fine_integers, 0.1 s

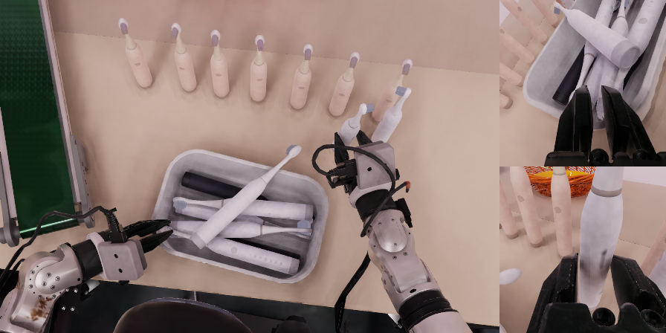R 386 -128 101, 88 41 -24, 42 -91 1, 24. L 212 108 78, 57 -73 -37, -79 -37 -48, 8. Camera 71 -41 972, 27 5 -96, 18 -98 0
38641,-12841,10079,-22377,-5038,-17484,2369,21229,10815,7832,18276,-16289,16251,824

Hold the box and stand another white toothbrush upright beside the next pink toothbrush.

40667,-11816,8884,-22873,-5047,-17006,0,20937,11080,7165,18497,-16349,15851,908
